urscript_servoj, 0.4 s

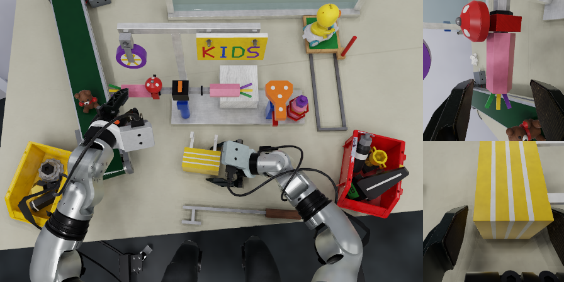R joints -48 -38 43 15 33 15 49, 317 8 23, 12 86 -49, 99 -15 -1, 71. L joints -51 62 -25 -4 17 15 -43, 413 179 169, 84 -26 -48, -49 0 -87, 49. Camera 138 14 821, 28 0 -96, -2 -100 0
servoj([-0.8343, -0.6652, 0.7538, 0.2610, 0.5808, 0.2654, 0.8525]) # right
rq_move(34) # right
servoj([-0.8908, 1.0822, -0.4338, -0.0745, 0.3014, 0.2670, -0.7459]) # left
rq_move(101) # left

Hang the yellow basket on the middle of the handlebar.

servoj([-0.8458, -0.6619, 0.7665, 0.2672, 0.5684, 0.2703, 0.8505]) # right
rq_move(145) # right
